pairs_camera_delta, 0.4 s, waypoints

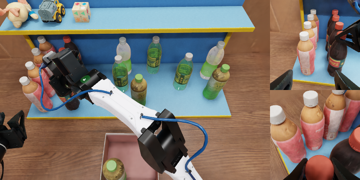R -289 -44 671, -71 -8 70, 55 -69 47, 28. L -351 74 518, -11 -62 77, 99 -10 6, 50. Camera 741, -1 -56 -83

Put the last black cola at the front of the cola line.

R: position x=-6 y=+0 z=-4 rotation rx=+0.6 ry=-1.3 rz=-0.9 grip=-28 | L: position x=+0 y=+0 z=+0 grip=+1
